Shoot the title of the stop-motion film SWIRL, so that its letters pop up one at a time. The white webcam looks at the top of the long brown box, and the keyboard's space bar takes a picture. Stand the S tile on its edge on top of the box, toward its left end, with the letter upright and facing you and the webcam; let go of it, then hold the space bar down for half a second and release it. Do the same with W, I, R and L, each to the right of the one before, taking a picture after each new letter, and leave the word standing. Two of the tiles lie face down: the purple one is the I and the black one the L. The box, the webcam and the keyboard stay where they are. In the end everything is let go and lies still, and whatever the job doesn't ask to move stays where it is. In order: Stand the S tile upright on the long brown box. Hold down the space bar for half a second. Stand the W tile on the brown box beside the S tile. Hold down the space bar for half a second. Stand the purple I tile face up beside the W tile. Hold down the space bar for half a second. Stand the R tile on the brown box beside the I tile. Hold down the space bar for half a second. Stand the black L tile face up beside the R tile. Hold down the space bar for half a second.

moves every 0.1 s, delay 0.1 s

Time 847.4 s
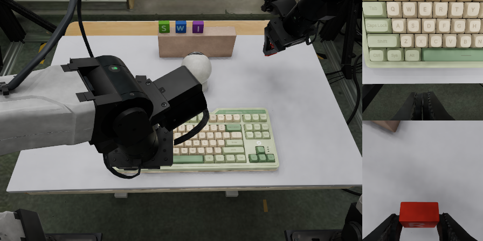C557 R557612381482593531590503544029 L486615301500598522600500500000

R468466532523517511490
R469465532523516511490
R469464532524517510490
R472465529522515509490
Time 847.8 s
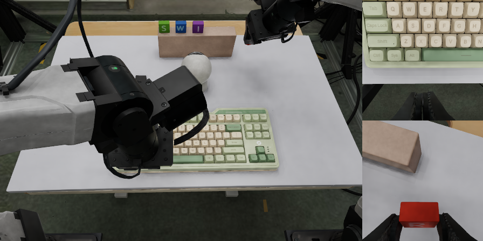C557 R547609386481587546595505531029 L486615301500598522600500500000

R465463529523514509490
R463462531524515509490
R467464530523515509490
R467469530523515509490
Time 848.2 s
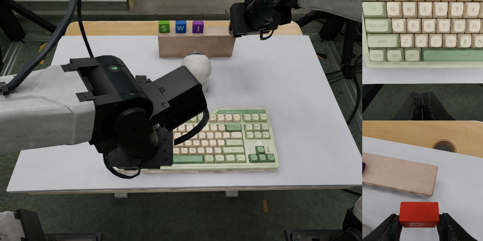C557 R535604390483579559597505522029 L486615301500598522600500500000

R471474531522514508490
R474480531520514507490
R477482528518512507490
R484479525516510506490
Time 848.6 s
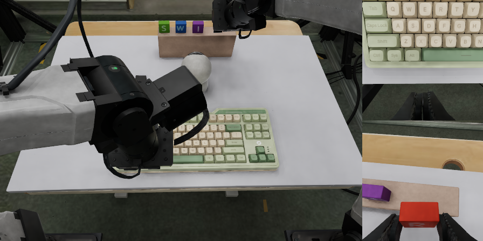C557 R527604394487572569599505513029 L486615301500598522600500500000

R490479521516508504490
R494481518515507503490
R495487516513506501490
R495493512511505500490
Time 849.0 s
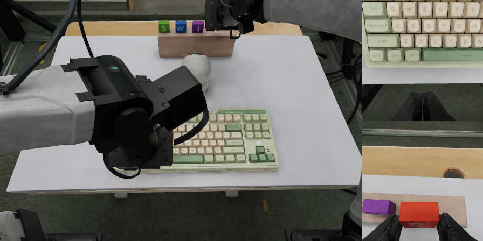C557 R525602396491566574600503509029 L486615301500598522600500500000

R495499510510505500490
R496501508509504499490
R496501508509504499490
R496498508508503500490
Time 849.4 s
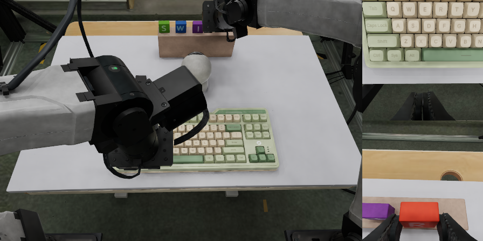C557 R525605396496565576600499506029 L486615301500598522600500500000

R496495509508503501490
R496493508507502502490
R496493508507502503490
R496493508507501503490
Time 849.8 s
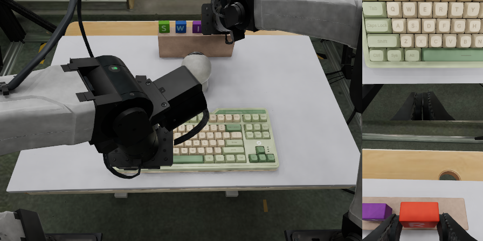C557 R525605396497564576600498505029 L486615301500598522600500500000

R496493508507501503490
R496493507506501502490
R496494506505501502490
R497495504504501502490
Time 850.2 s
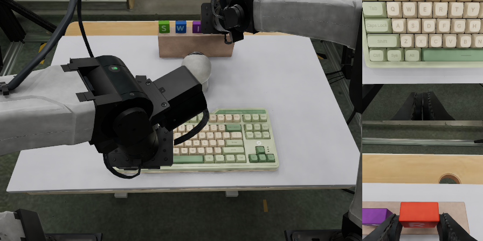C557 R524604398497561579600499504029 L486615301500598522600500500000

R498496503
R500498501
hold
hold
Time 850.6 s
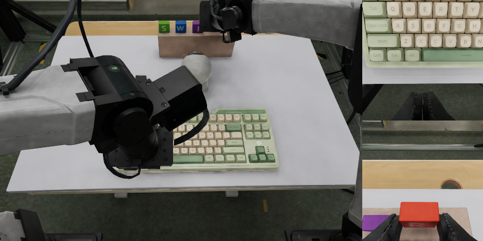C557 R524603398497559581600500504029 L486615301500598522600500500000

hold
hold
R501508498
R501514498499499499490
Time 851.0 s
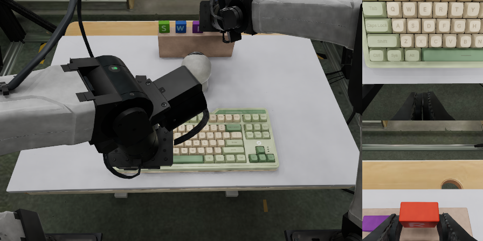C557 R524604398497559581600500503029 L486615301500598522600500500000

R501514498
R499511501501499500490
R498509503
R497509504
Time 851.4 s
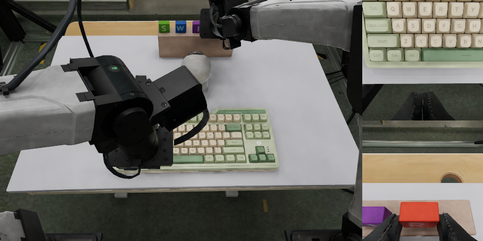C557 R524608397497560580600500503029 L486615301500598522600500500000

R498507503502499501490
R498507502
R499507501501499500490
R499507501
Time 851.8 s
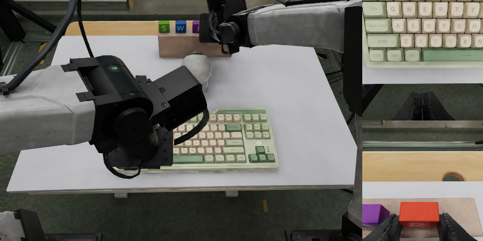C557 R524611398497559581600500503029 L486615301500598522600500500000

R499506501500499500490
R499504500
R499503500
R499503500
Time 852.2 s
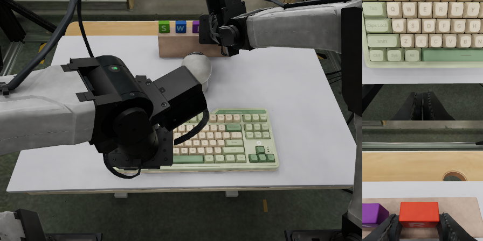C557 R524612398497559581600501503029 L486615301500598522600500500000

R500503500
R499503500
R499503500
R500503500
R500503500
R500503499
R500503499
R500503499
R500503499
R500503499
R500503499498499499514
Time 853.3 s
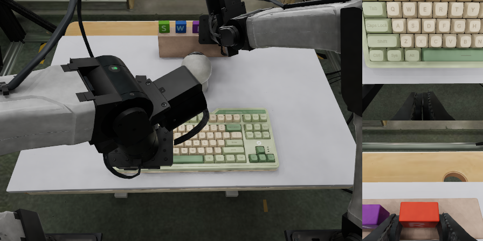C557 R524612398497558581600500504029 L486615301500598522600500500000

R500503499499499499509
R501502499499500499506
R501497500
R502498500
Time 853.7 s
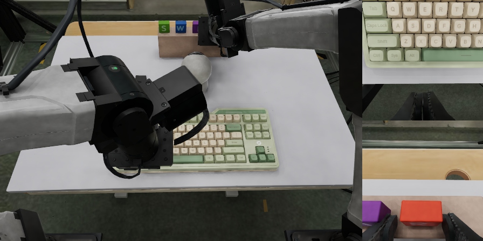C557 R524613398496559580600501505039 L486615301500598522600500500000

R502497500
R502497500
R502487500502501501500 L496501511502504500540
R502475500504501502500 L493502523504508500540
R502467500505501503500 L489501535507515500536
R501459500507501503500 L489501541509521500512
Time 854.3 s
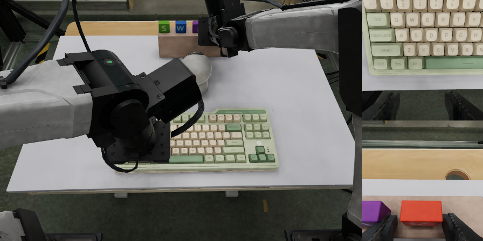C557 R524613398496560580600500505039 L484615307501597524600499497044

R501457501508501504500 L492501531508520501506
R500451502509501505500 L493499531510522500500
R501449502510501505500 L493497533511524499500
R500454502509501505500 L493498527509519498500
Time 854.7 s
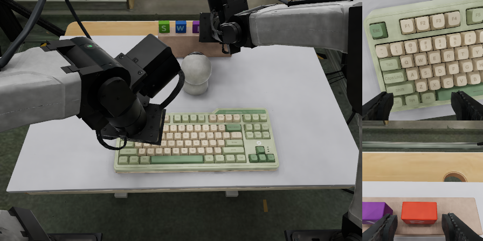C557 R524609397495559581600501505039 L480616318505595531598501481050

R500454493509501505500 L494495530510522497500
R501455483507501504500 L497494532512525495500
R500455470504501501500 L494494537513527494500
R497456462501501498500 L494493538514528494500
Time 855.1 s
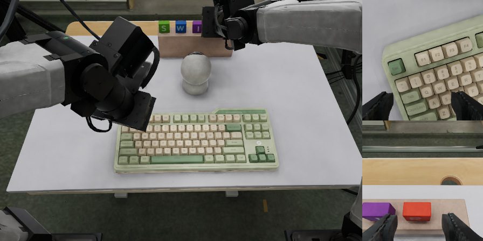C557 R525602393495557582600501505039 L474616329512592537594501466050

R497464468 L502492528512525494500
R498476465496502500500 L505494525512525494500
R500487461491503500500 L505497523510525494500
R499491458489503501500 L502500523509523494500
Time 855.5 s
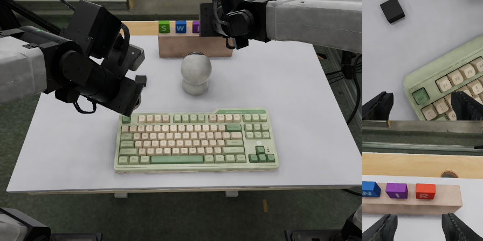C557 R523596383496561579600498506039 L471613338523587543586502449050

R495492455488503502461 L502502523509522493500
R494491454487503503461 L504500524510523492500
R494491455487504503484 L504498524510523491500
R492491455487504504500 L504497524510524491500
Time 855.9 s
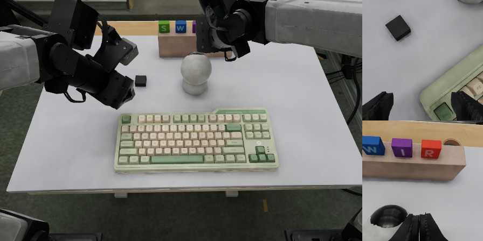C557 R521601369499574567600495507000 L467616345533584542577501436050

R490491455488503505500 L506494525511524490500
R489491455488503505500 L507491527513524490500
R489492455488503505500 L507491526513524489500
R488493456488503505500 L506492524512524489500
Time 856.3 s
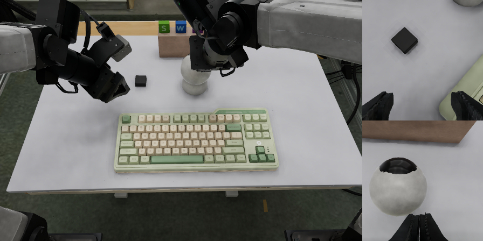C557 R517604355501584554600494507000 L464618352546580540565500424050

R489494456488504506500 L506493522511524489500
R489494456489504506500 L507494520511523489500
R488494455489504506500 L507496517509523488500
R489495455490504505500 L507498513508523488500
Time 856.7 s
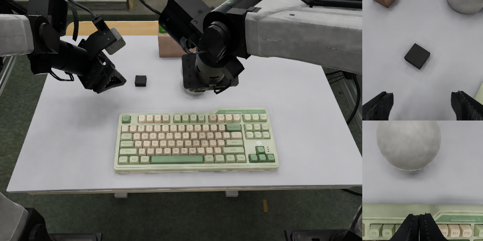C557 R514608342502591542600495506000 L463619360558573536551502414050

R489496454490503505500 L507500511507523488500
R491498454490504504500 L507501508506523487500
R493500454490504504500 L508501506505523487500
R494504453490504503500 L509502504504522486500
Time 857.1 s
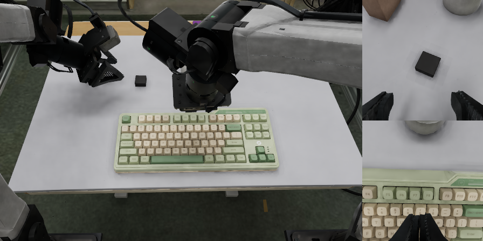C557 R510610329501595532600497507000 L461622366568567528535503406050

R495505452490504503500 L511503500503522486500
R495504454492504503500 L512502498503521486500
R497499468494504504500 L511499494502516488500
R498499475496504504500 L511499491500513488500
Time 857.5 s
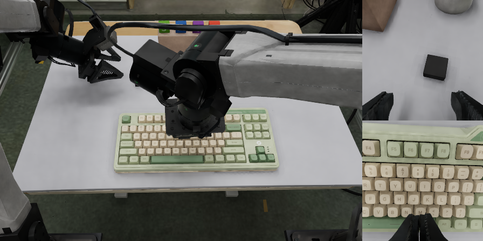C557 R507615316501597523600497507000 L462625370577562517518505402050

R499501480497504504500 L512498490498511488500
R498503480498503503500 L512499493498510488500
R496502481499502504500 L511500492497509489500
R495498487500502505500 L510498491497507490500
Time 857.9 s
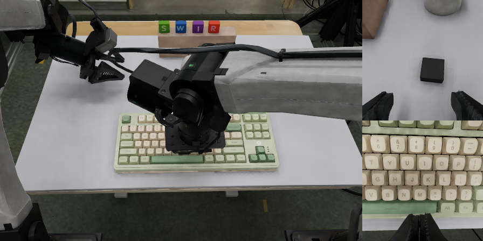C557 R508619310503598519600496506000 L463627370581558510509504401050

R496498493500503505500 L509495492498505491500
R497498497501503505500 L508494493498503492500
R497499498501502505500 L507494494498502492500
R498500498501502504500 L507494495498501493500
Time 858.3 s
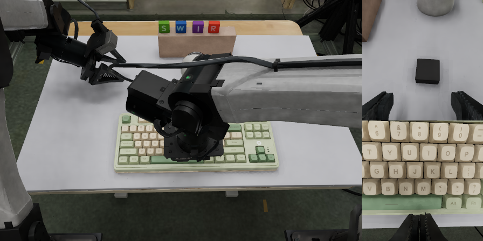C557 R507621309502598519600497505000 L463627369582557507506504400050

R497500498501502504500 L507495495498501493500
R496500498501502504500 L506496496498501494500
R497499498501501504500 L504497497498501495500
R497497498501501503500 L503498498499500497500
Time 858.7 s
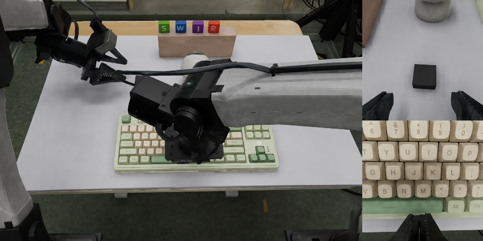C557 R507623309502598519600497504000 L465626368585553505505502400050

R497495498501501503500 L501498499
R497494498501501503500
R498494498
R498494498
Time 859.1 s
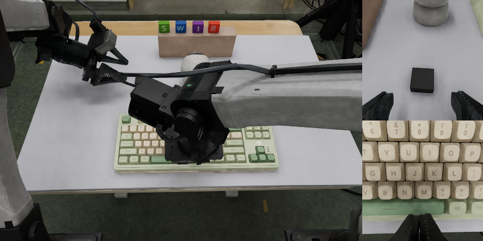C557 R507623309501598519600498504000 L465626368586552505505501400050

R499494498
R499495499
R499495499
R499498500 L499498501
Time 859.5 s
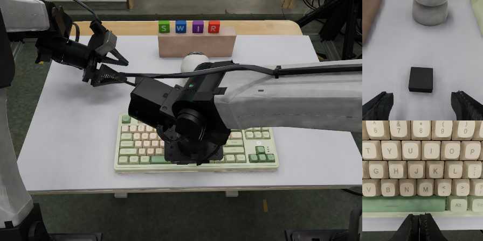C557 R507622309500598520600500503000 L465626367586552505505501400050

L500498501
L500498501
L500497500
L500497500
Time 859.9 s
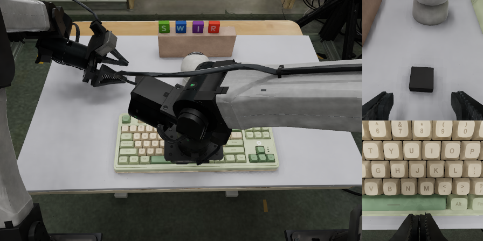C557 R507622308499598520600500503000 L465626368586552505505501400050

L500497500
R500508500 L508507502500504501500
R500515501 L517517503500508501500
R500520500 L520523503500507501500
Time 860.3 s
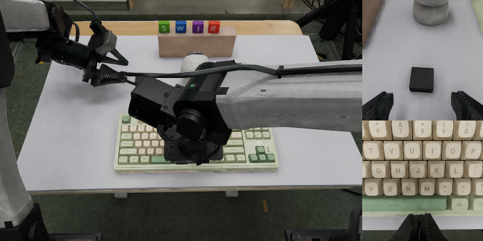C557 R507623308499598520600500503000 L466625369585552506505503400050

R499522501 L523532500498506501500
R498519502 L518534497497503501500
R498518501 L512531498497501501500
R498514501 L506526499497500501500
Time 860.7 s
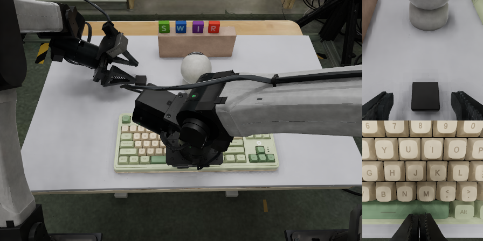C557 R507627308498598520600502503000 L472629369586552502500505400050

R499511501 L503522500497500501500
R500510501 L503521498496501501500
R501510500 L503520497495501501500
R503497499499500497500 L503520496495501501500
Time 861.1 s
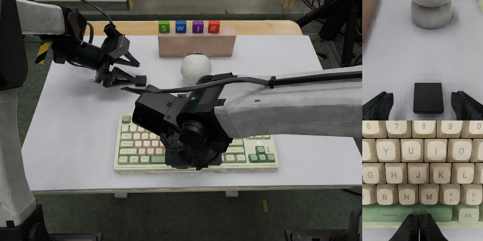C557 R507627309497598520600502503000 L472630369586552503500506400050

R506482498 L503520496495501501500
R512472494 L502516497496501501500
R516466492 L501509499
R518464491
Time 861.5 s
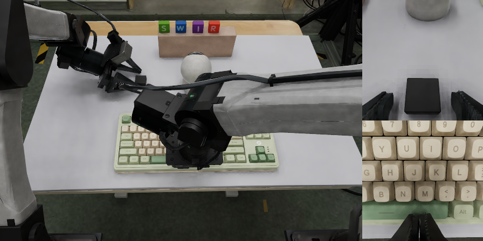C557 R509624307500598519600500503000 L473635368585552500499501400050

R514471493 L500498502
R514479493 L500497502
R514485493
R514486493
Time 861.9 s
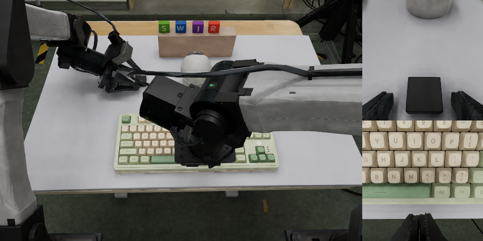C557 R512618306499598520600500503000 L472635369585552500499502400050

R515486493
R514488493
R513489494
R513490494
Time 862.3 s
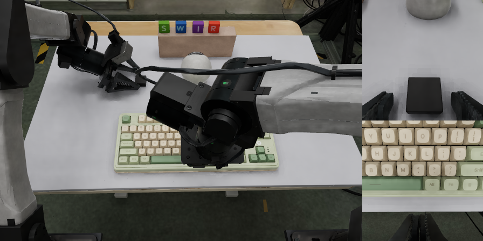C557 R514616304499598520600501503000 L472635369585552500499501400050

R513490494
R511491495
R508493496
R506494497
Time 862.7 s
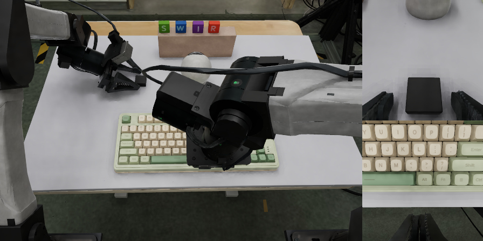C557 R516614303499598520600501503000 L472635369585552500499501400050

R505495498
R505495498
R505495498
R505495498
R503496499
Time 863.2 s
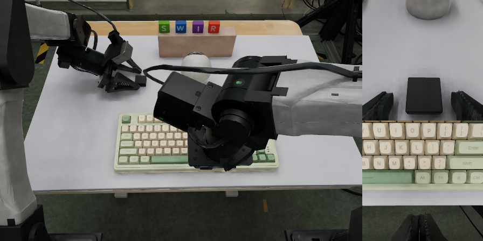C557 R517613303499598520600501503000 L472635369585552500499501400050

R502498500
hold
hold
hold
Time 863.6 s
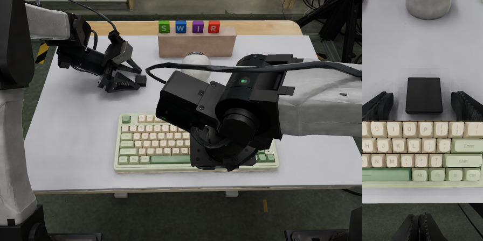C557 R518613302499598520600500503000 L472635369585552500499501400050

hold
L500500500500500500472
L500500500500500500471
L500500500500500500484
L500500500500500500493
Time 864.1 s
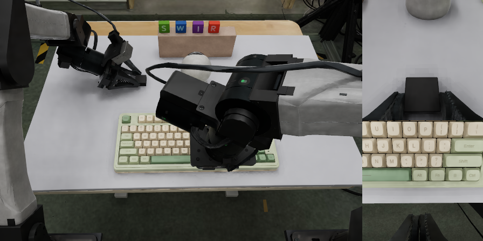C557 R518613302499598520600500503000 L472635369585552500499501400029

L500500500500500500493
L500500500500500500493
L500489500
L500478500
L497478498500499506490
L494480497500498513490
